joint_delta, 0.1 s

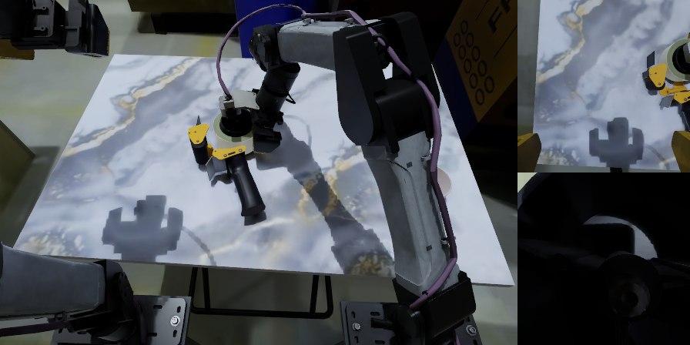R joints 26 138 111 -59 -20 -73, 403 32 23, -9 34 -94, 98 19 -3, 94. L joints 14 78 99 -83 7 10, 279 278 319, 47 0 -88, 3 -100 2, 89. Camera -76 4 565, 56 2 -83, 3 -100 -1

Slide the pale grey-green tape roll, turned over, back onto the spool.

R506502513497493507501 L500500500500500500501
